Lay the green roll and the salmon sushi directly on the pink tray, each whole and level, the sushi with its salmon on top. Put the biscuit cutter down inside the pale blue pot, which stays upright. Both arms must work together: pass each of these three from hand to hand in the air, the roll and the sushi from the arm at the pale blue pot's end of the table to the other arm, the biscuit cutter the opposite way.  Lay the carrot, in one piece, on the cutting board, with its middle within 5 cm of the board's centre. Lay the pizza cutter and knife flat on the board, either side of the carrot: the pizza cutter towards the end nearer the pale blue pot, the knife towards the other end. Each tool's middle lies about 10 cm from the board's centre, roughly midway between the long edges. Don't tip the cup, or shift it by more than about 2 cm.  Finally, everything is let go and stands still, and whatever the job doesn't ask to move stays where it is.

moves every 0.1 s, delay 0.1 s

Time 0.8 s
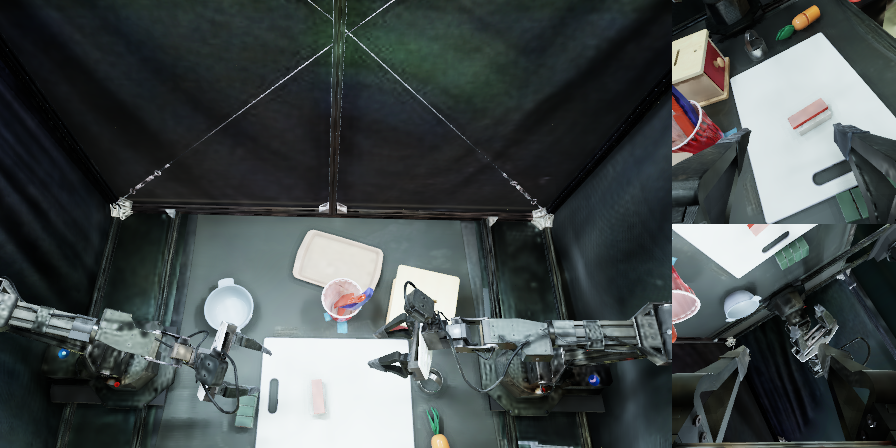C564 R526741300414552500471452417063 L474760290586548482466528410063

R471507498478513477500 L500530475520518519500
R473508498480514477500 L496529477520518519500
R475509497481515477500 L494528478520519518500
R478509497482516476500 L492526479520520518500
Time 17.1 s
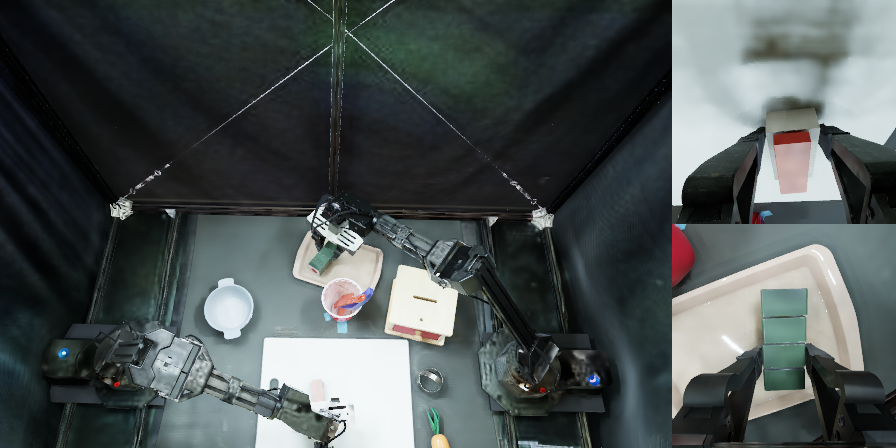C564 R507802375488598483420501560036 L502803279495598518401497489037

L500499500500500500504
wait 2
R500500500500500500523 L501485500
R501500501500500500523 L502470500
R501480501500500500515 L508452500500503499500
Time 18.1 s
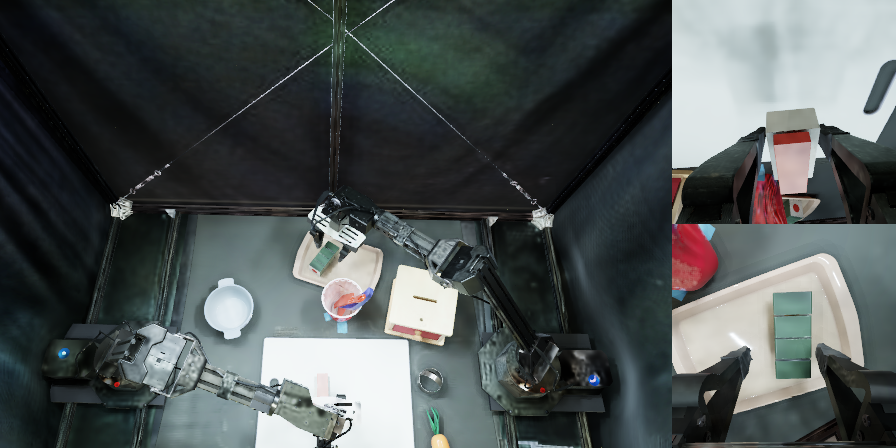C564 R509796373491598480420505559059 L504787280494598519400494496037

R484432447502488504500 L505474500
R484445436502486503500 L503488499
R485454430501485503500 L503491498
R489465427501484502500 L503491498
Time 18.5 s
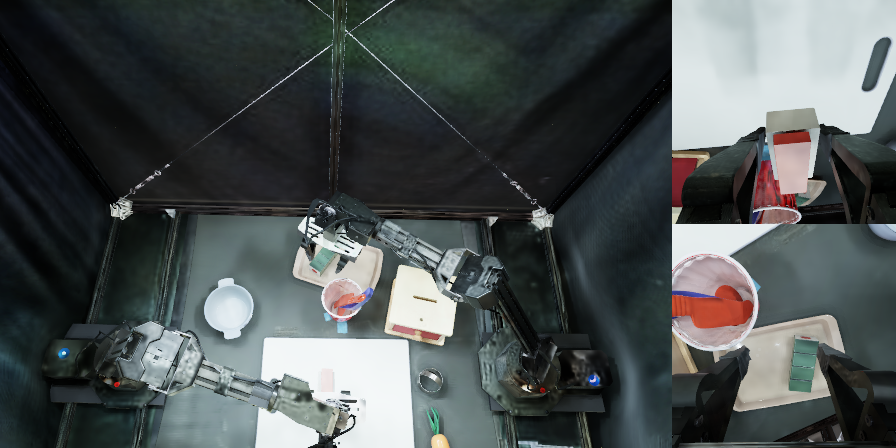C564 R505775354493598480411503546062 L507777281495598519400495501037

R492473425501484502500 L502493499
R496478424501484502500 L501496499
R499481424500483502500 L501498499
R504484425500483502500
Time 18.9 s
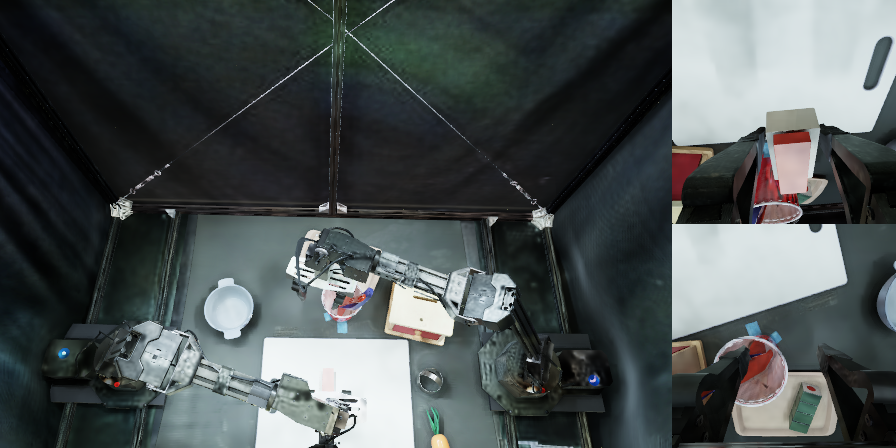C564 R502768328496598479404502528062 L507775281497598519400496501037

R508486426500483502500
R513486425500483502500
R517487426500482502500
R512490452501488502500
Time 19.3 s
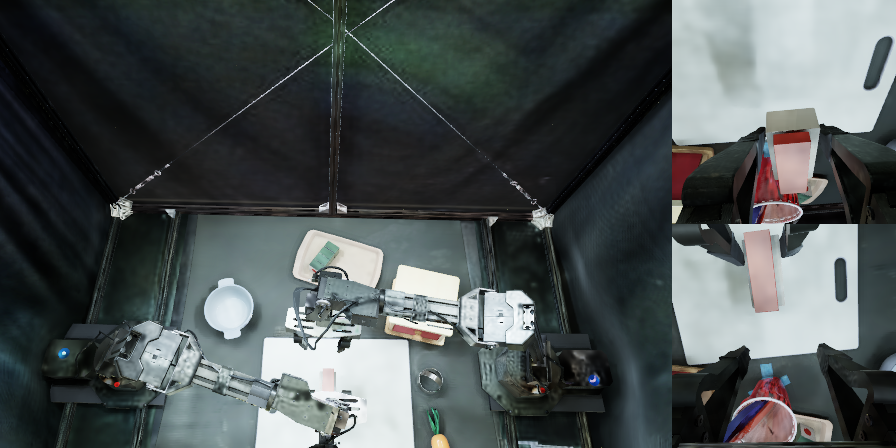C564 R505765302501598478400502508062 L507775281497598518400497501037

R505492478500494502500
R501494498
R500495503
R500495503
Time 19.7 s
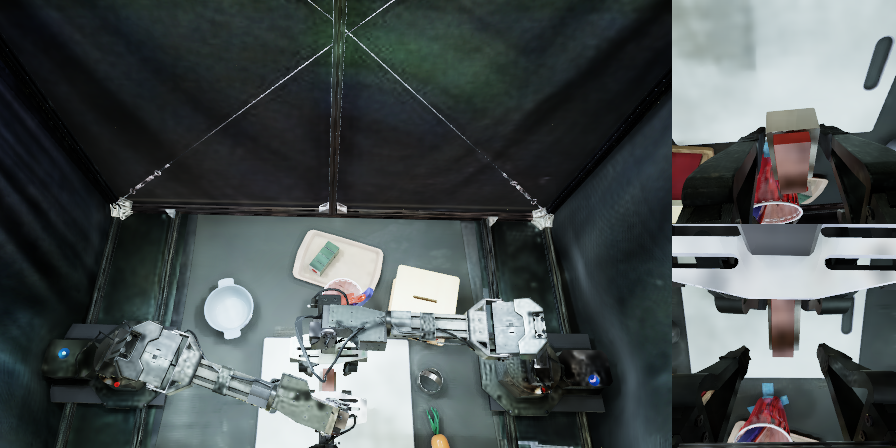C564 R507764293502598478400502500062 L507775281497598518400497501037

R500495502
R500495502
R500497501
hold
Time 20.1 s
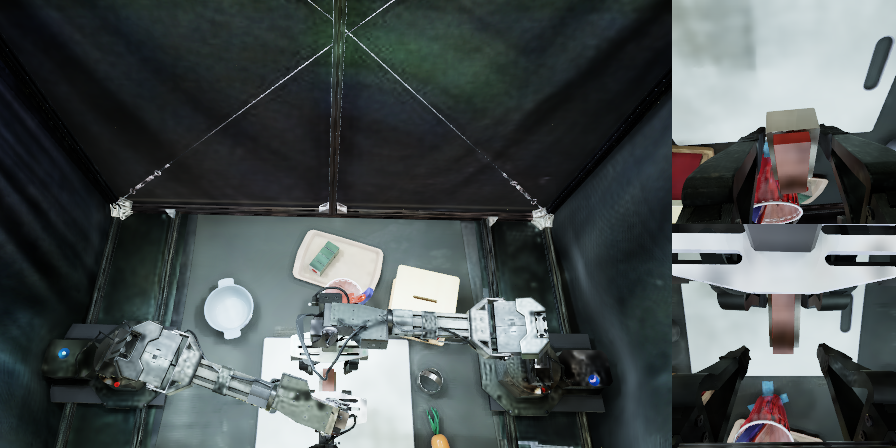C564 R507763293501598479400501500062 L507775281497598518400497501037

hold
hold
R499510496
R500519491500501500500
R500526488
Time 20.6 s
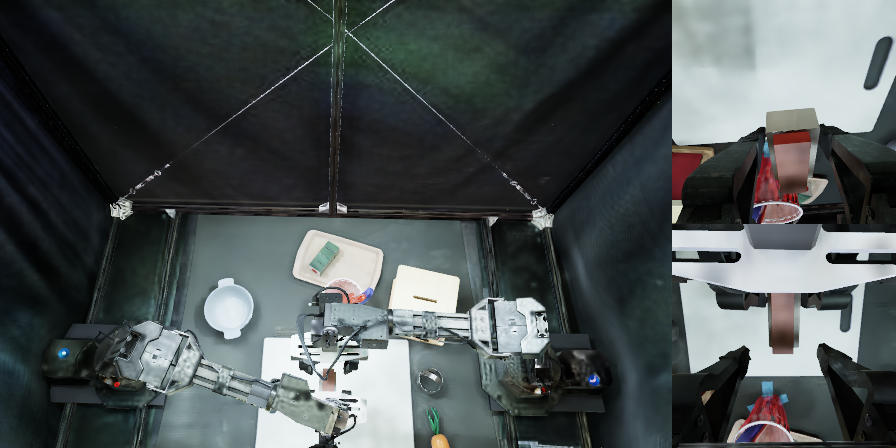C564 R507765293501598479400501500062 L507775281497598518400497501037

R500527486
R500521487
R501516490
R501510494
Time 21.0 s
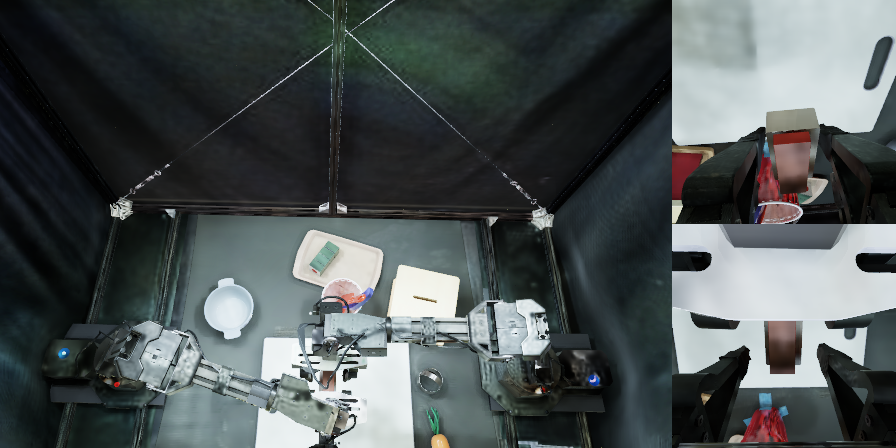C564 R507772291500598479400500501062 L507775281497598518400497501037

R500507495
R500505496500500499494
R500506496500500498494
R501505496500500498488
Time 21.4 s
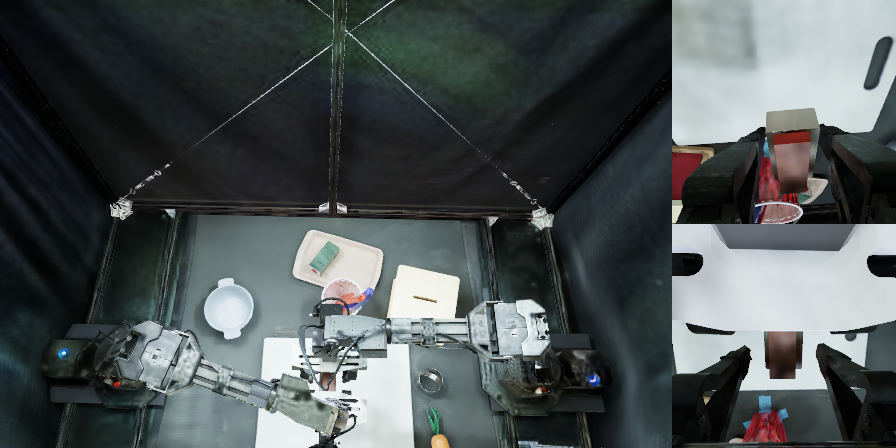C564 R507773290499598479400499501059 L507775281497598518400497501037

R500505496500500499488
R500505496500500499488
R501504498500500499488
R501503499500500499488
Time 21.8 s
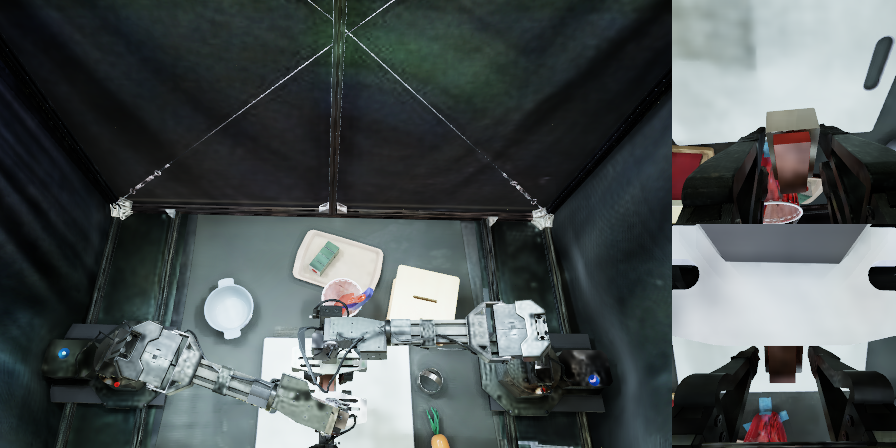C564 R507773289500598479400500501042 L507775281497598518400497501037

R500502500500500499488
R501502500500500499488
R500501500500500500494
R500501500500500500494
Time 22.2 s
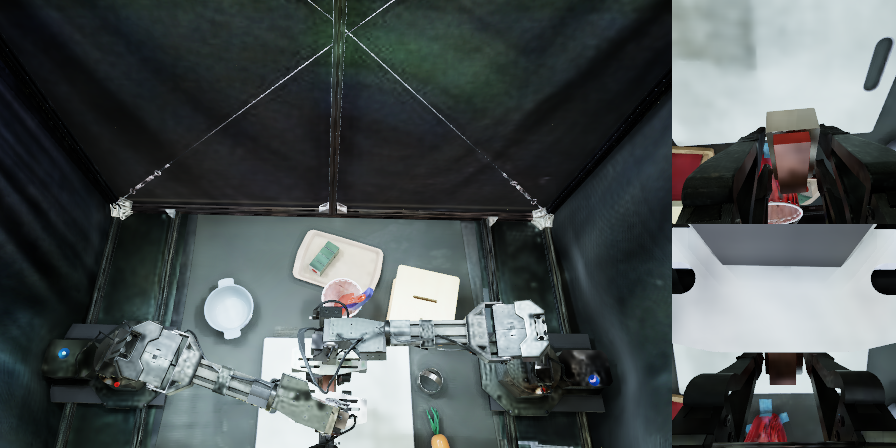C564 R507774289500598478400500501036 L507775280497598518400497501037

R500501500500500500494
R500501500500500500504
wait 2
L500500500501500500523
L500500500501500500523
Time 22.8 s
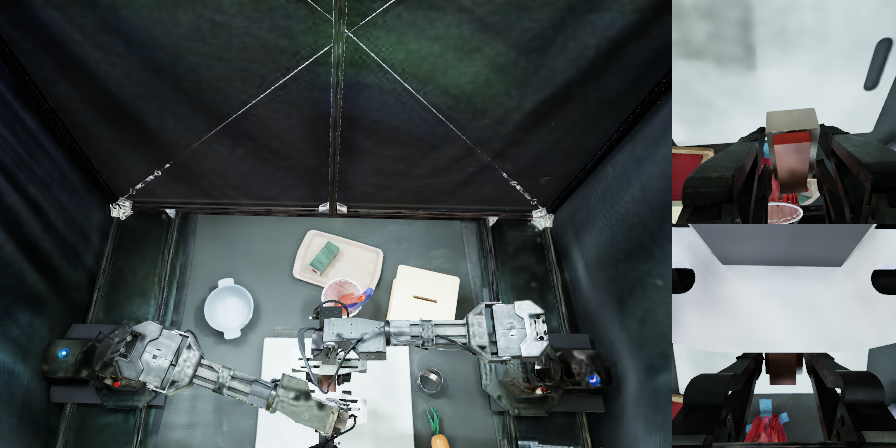C564 R507774289500598478400500501036 L507775281497598518400497501040

L499500500500499501515
R500498500
R500498500
R500498500 L500502500
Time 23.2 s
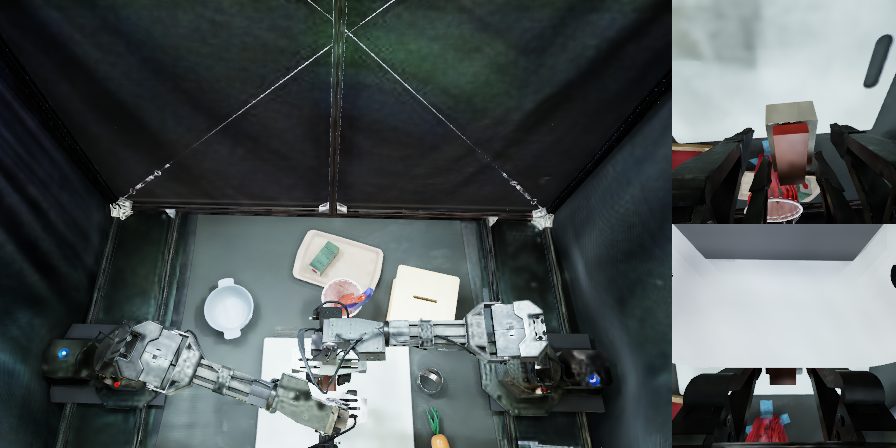C564 R507775289501598478400501501036 L507774281497598519400497501058

R499498500 L500502499
R499497520 L500503500
R499497541500501500500 L500502500
R498493562500506500500 L500502500
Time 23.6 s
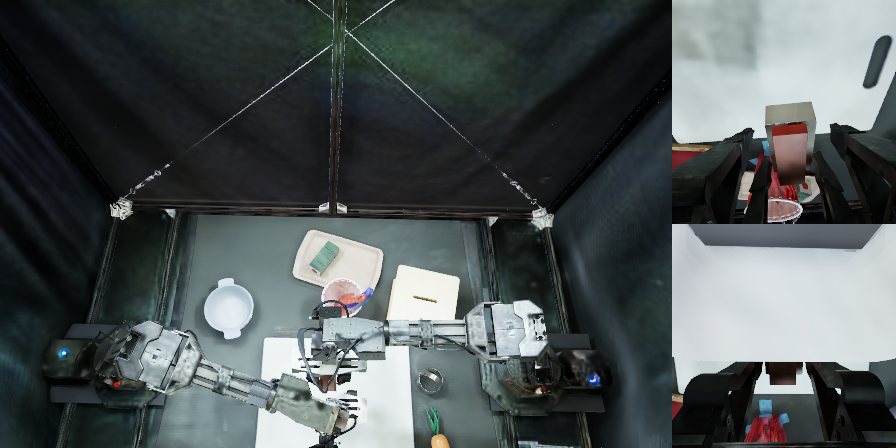C564 R508775291501598478400501500036 L507774281497598519400497500058

R496489574500511501500 L500503500
R498486576501512501500 L504501514492492498494
R500484573501512501500 L507499527484485495494
R503484572500512501500 L509495542479479493488
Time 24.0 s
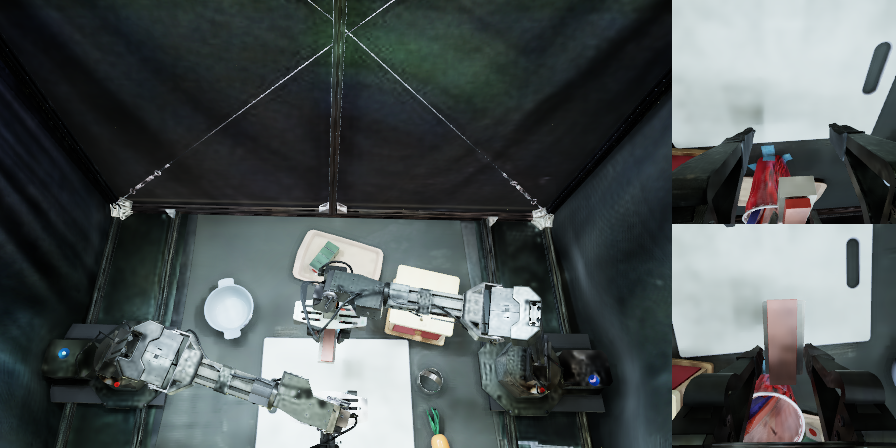C564 R508772315499598479401502511036 L508776281496599513400497497055

R505483572500512501500 L509488548478476491488
R508481572500512501500 L508486545479476490492
R510479571501512501500 L506485542479476490500
R514482570501512501500 L505483542480476489500
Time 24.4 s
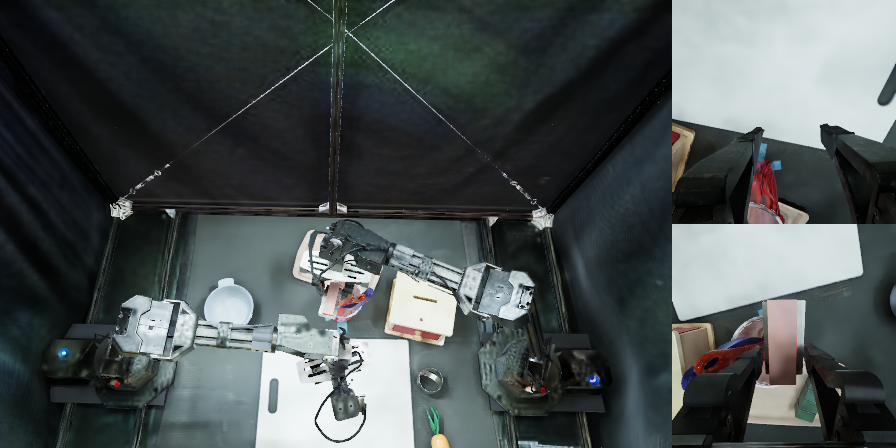C564 R510767339496598479403502526036 L511774297506599488405502469043

R517485569500512501500 L504483545481475488500
R519507562500511501500 L503481547482474487500
R521526556500510502500 L502480548483474487500
R521547539500507502500 L502480550484474487500
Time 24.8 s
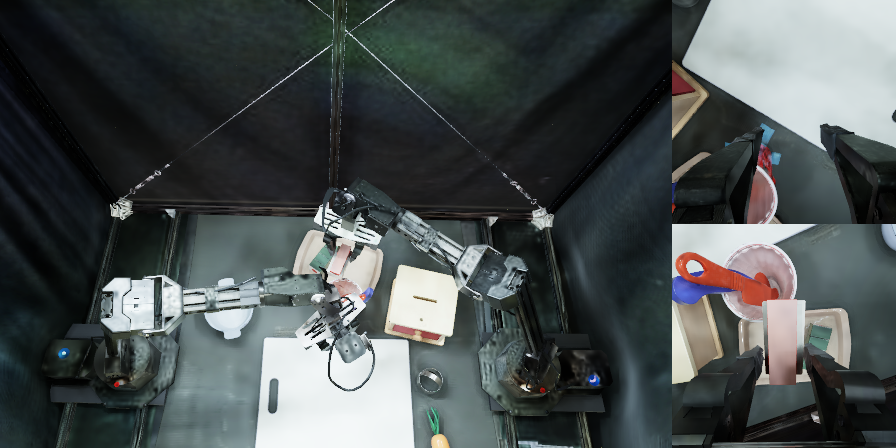C564 R516766361493598480408502539036 L513770312525592472419504441043

R522559525500504501500 L503479551485474486500
R525563512500503500500 L507482552485473486500
R528562504 L512483553486472486500
R519537502 L508489535491482491500
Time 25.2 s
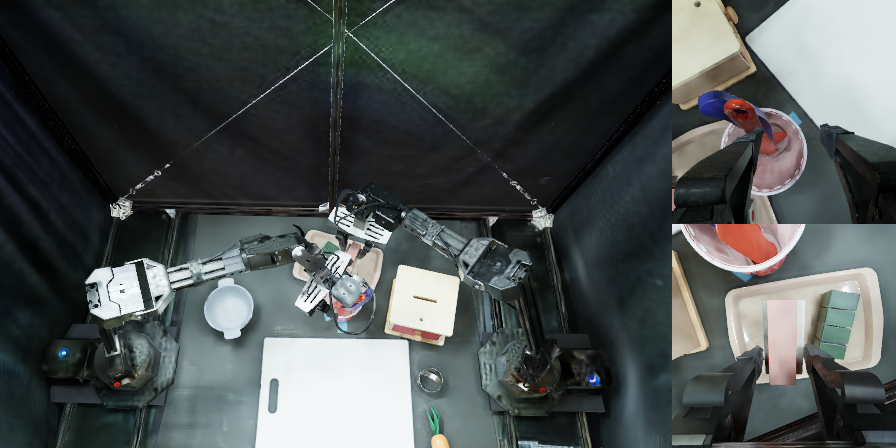C564 R524787368493598479410502544036 L515764330549581468443503418043

R510511504 L503494517496491495500
R503496503 L500499502498498498500
R500492502
R501492503 L498501498
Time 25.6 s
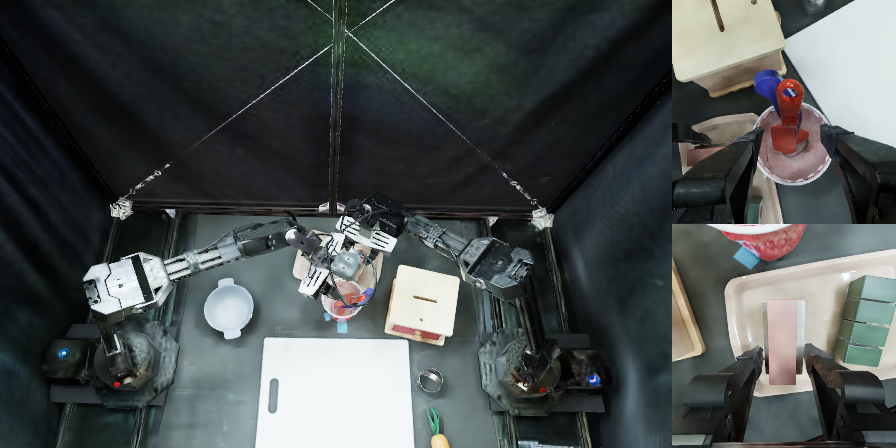C564 R528795368493598479410503544036 L517763337557576471453502412043

R501492503 L498500498
R501494502
R501496502 L500497500
L499497500
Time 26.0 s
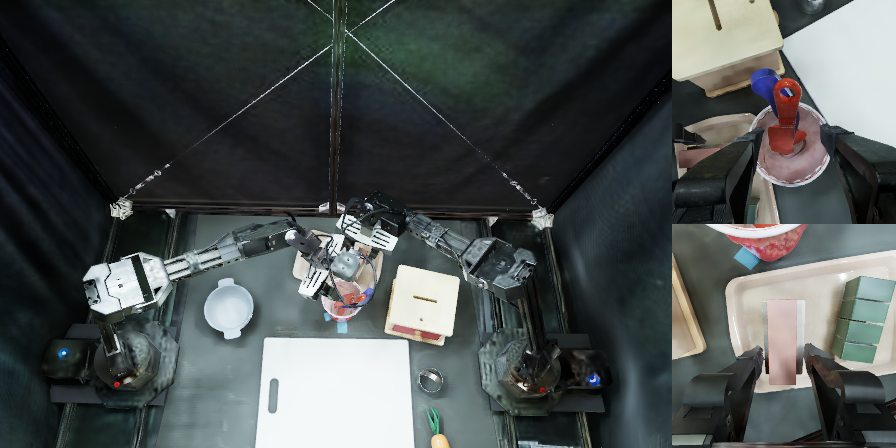C564 R528794369492598480410501544036 L516763336557576470453500412043

hold
hold
hold
hold
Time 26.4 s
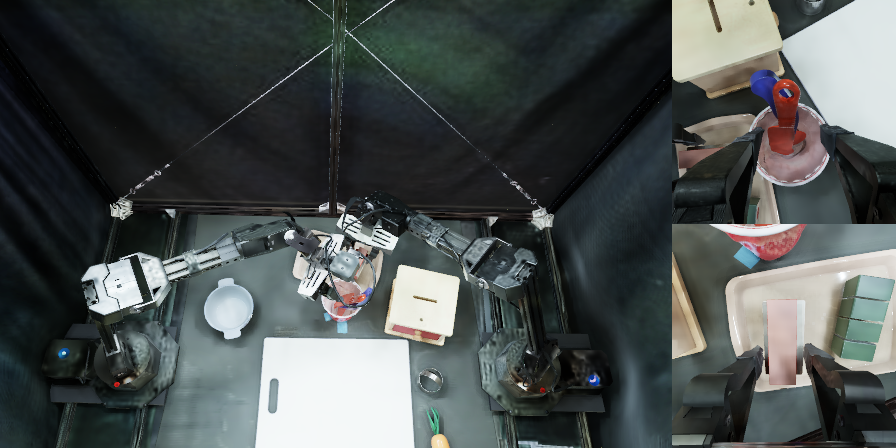C564 R528793369492598480410501544036 L516763336558576470453501412043

hold
R500513501501501500490 L508512498499504501500
R499526501 L517524496498508502500
R499527500 L519528495498506502500
R501527499 L517523493498503501500
R502519498 L511513494
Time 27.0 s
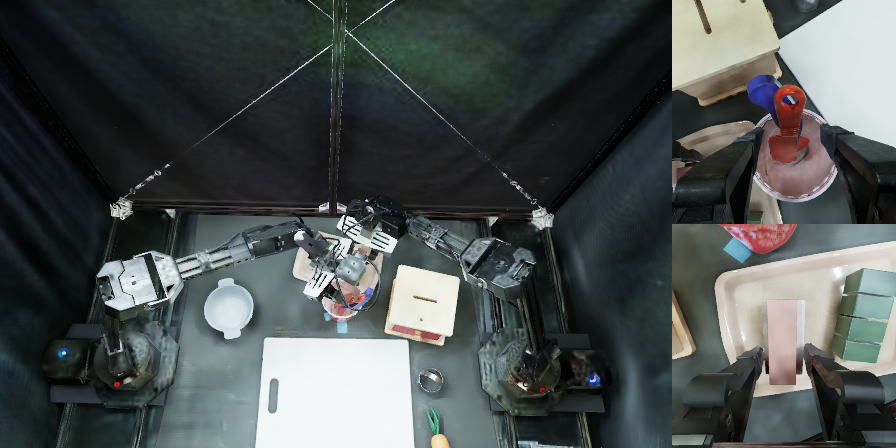C564 R527798370490598482411499545036 L520768335555576466448499415043

R501513497 L507508497
R501511498 L505504500
R501510498 L504504501
R501509498 L504503501500500501492
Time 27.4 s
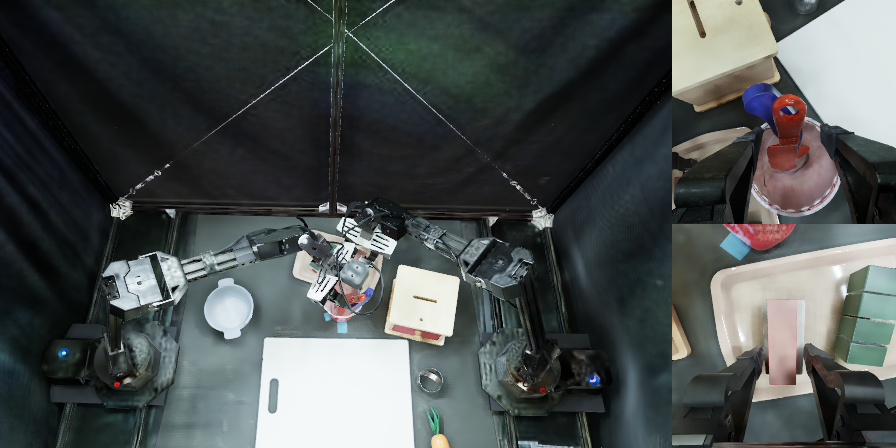C564 R527800370490598482411499545036 L521770334555576465447499415043

R500506498 L504503500500500500492
R500504499 L502503500500500501484
R500503499 L501502499500500501484
L500501500500500500484
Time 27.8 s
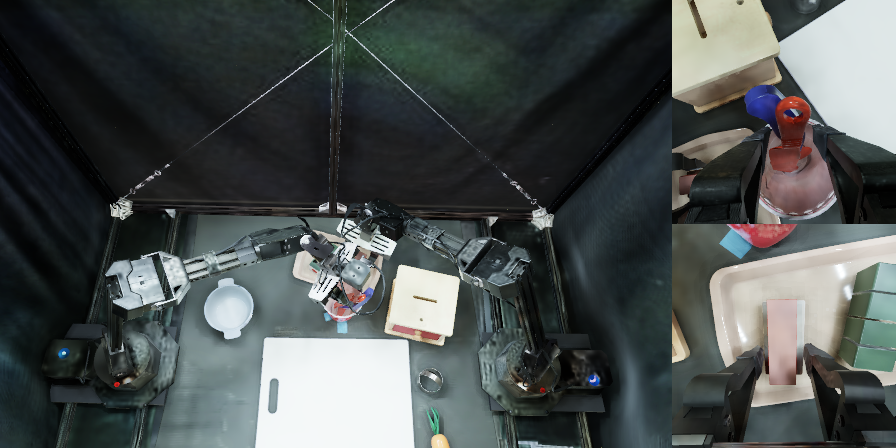C564 R528802369491598481411500545036 L522771334555576465447499415031

L500501499500500500485
L500500500500500500488
L500500500500500500491
L500501502500499500493
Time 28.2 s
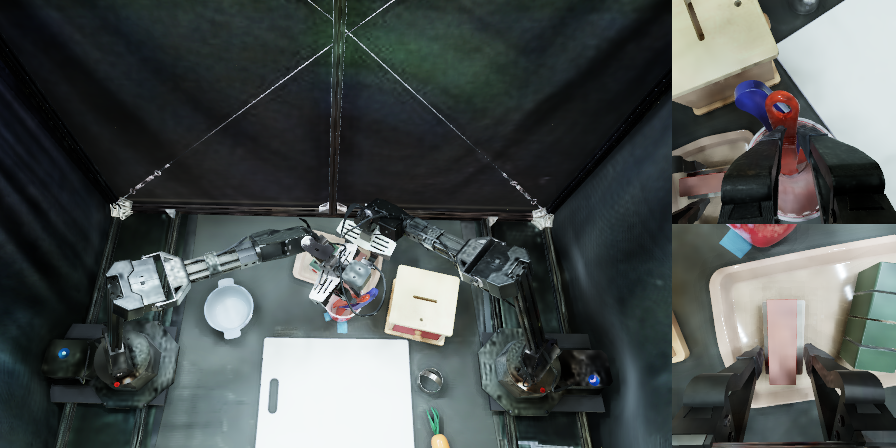C564 R528802369491598481411501545036 L522771334554576465447499415005

hold
hold
hold
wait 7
R500499500500500500523 L499501499500501501540
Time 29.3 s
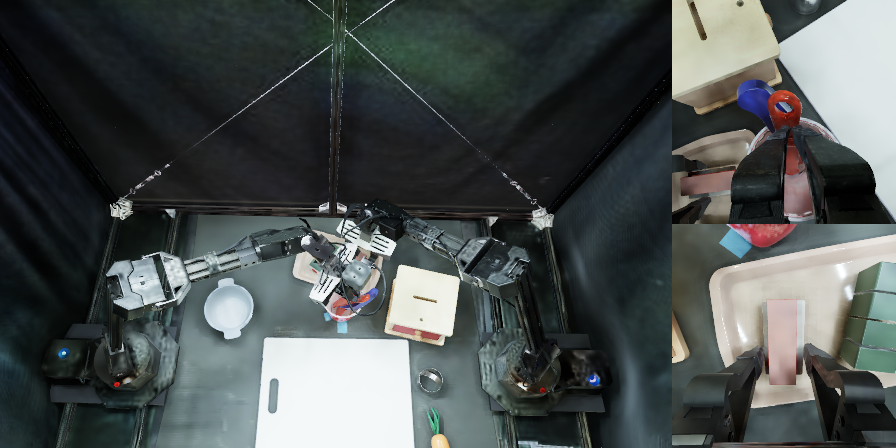C564 R528802369491598481411501545036 L522771334555576465447499415000

R500500500500500500523 L499500499499500500540
R500500500500500500516 L499500500500500500532
L500499501500500500512
hold
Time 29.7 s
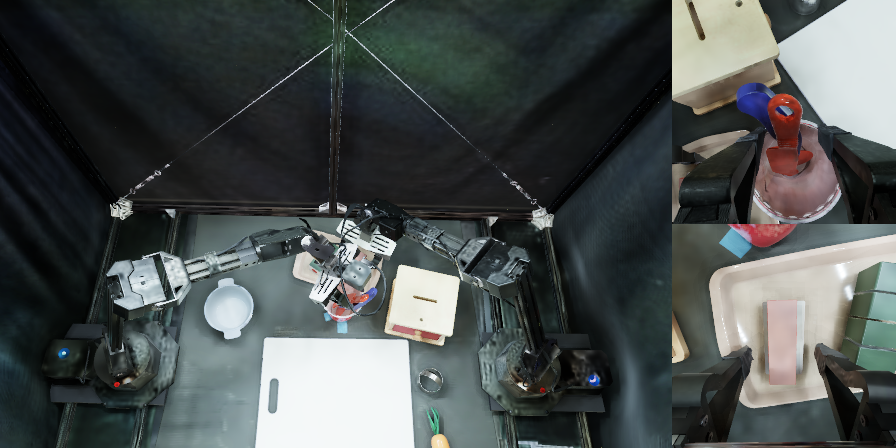C564 R528802369491598481411501545057 L522771334555576465447498415040

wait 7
L501498501
hold
L499505503500501501500
L498510505499502502500
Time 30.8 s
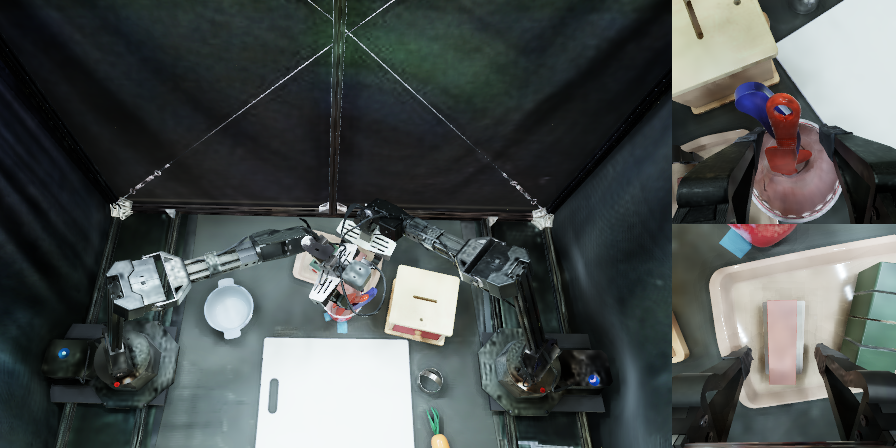C564 R528802369491598481411501545057 L522771334554576464447498415041

L497514506499503503500
L497514506499504503500
L500511503499503502500
L503507500
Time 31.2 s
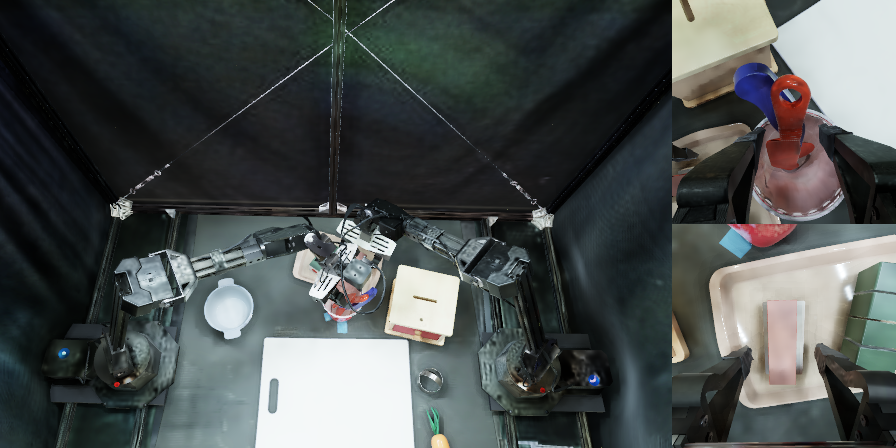C564 R528802369491598481411501545057 L521776336550578462445494417041

L503503498
L502500498
L502499498
L502498498
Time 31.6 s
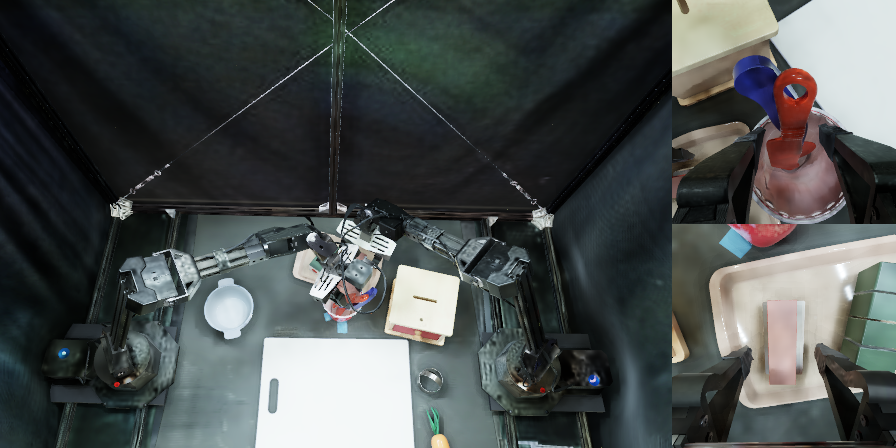C564 R528802369491598481411501545057 L521778336549578461445493417041

L501499498500501499492
L501499498500501499492
L501499499500501499484
L501499499500501500484
L500500499500500500484
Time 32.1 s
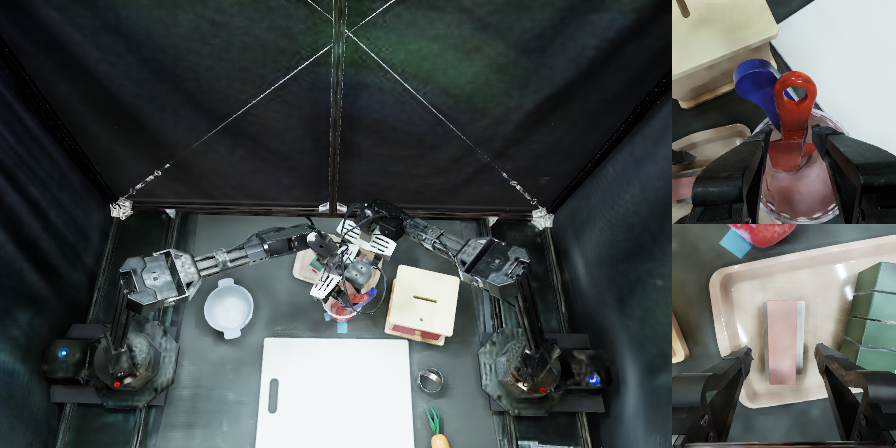C564 R528802369491598481411501545057 L522777336549577461444494417026

L500500498500501500486
L500500499500500500487
L500500500500500500492
L500500498500500500492
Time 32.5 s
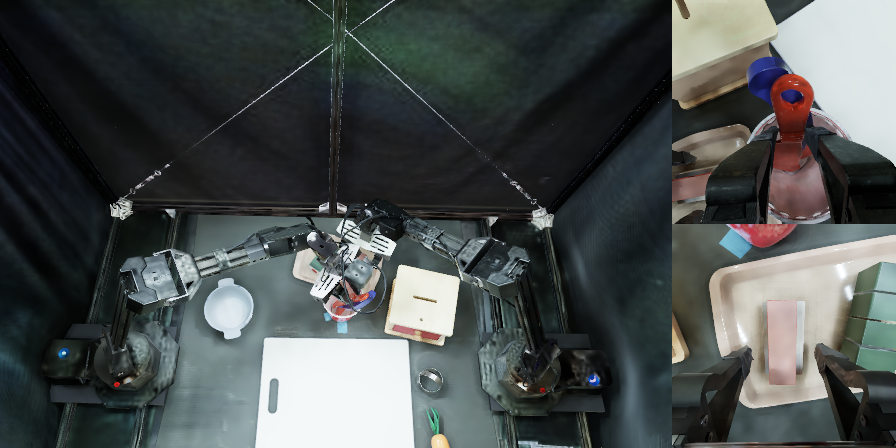C564 R528802369491598481411501545057 L522777336549577460444494418019

L500500499500500500492
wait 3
R503481502500499500500 L499493498501500499490
R505463504500498500500 L499485497501500497490
R512445497501492500492 L496464494503501493490
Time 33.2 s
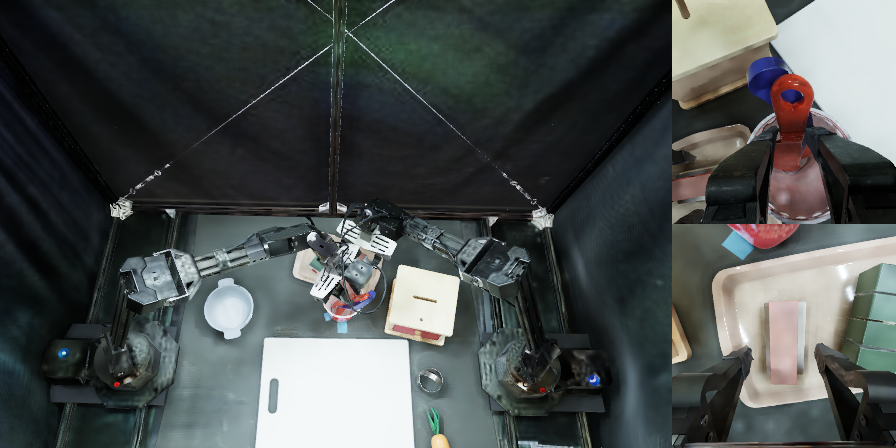C564 R528802369492598480411501545057 L522777336549577460444494418019

R519435491502487501492 L493443492505501490490
R528435481502483501493 L490430490506501488490
R533438473502480501500 L488430489506501487490
R535448461501477499500 L486434485507503488490
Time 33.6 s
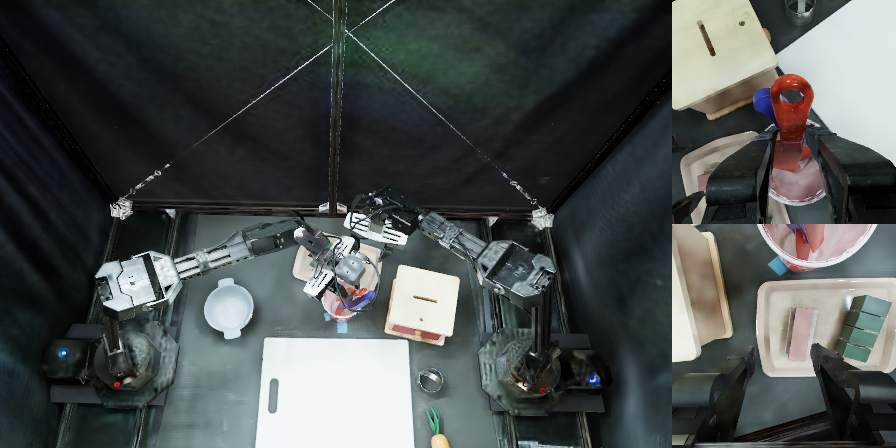C564 R533782366494598480405500532050 L521763334557574464443503418019

R534456452500474499500 L485437480509505490490
R530469441500470498500 L484467462513513499490
R527477436500468499500 L483494447517520509490
R524489433500466498500 L482511441521524514490
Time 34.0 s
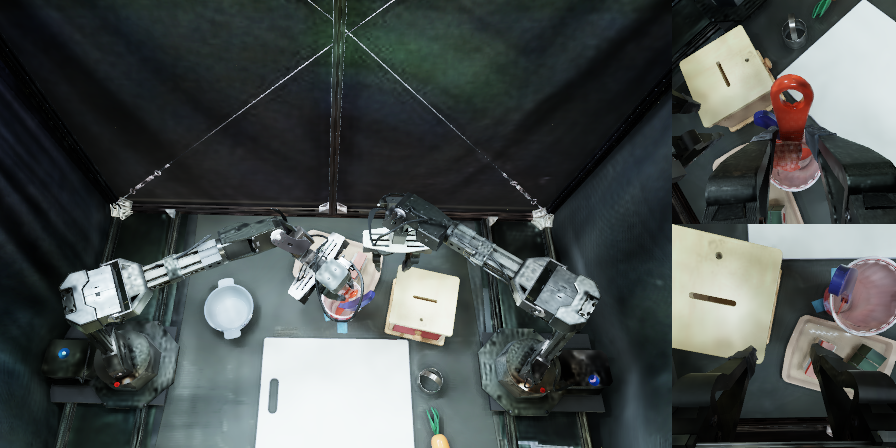C564 R543766351500598481400500501048 L516744329562572468439518423019

R523498432499466498500 L481516444523524516490
R521510434499466498500 L481521452525522515490
R521517437499466498500 L483525457525521515490
R520529441499466498500 L489539461526520514490
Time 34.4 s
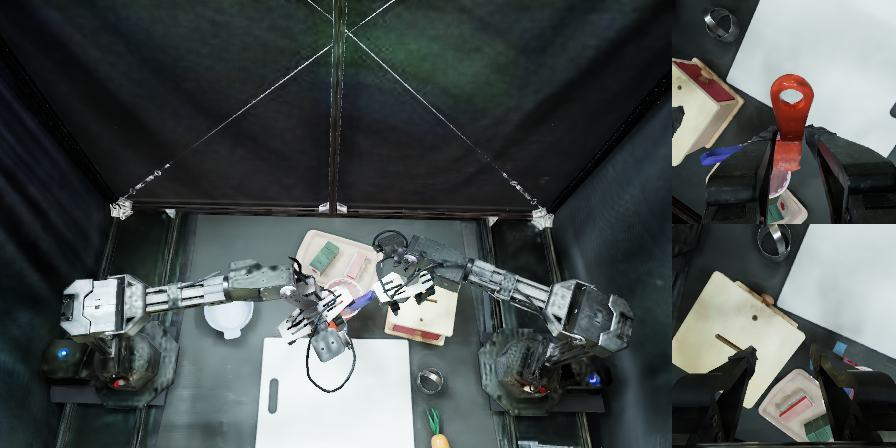C564 R551763325509598483411501455048 L509750306535591476414521454019

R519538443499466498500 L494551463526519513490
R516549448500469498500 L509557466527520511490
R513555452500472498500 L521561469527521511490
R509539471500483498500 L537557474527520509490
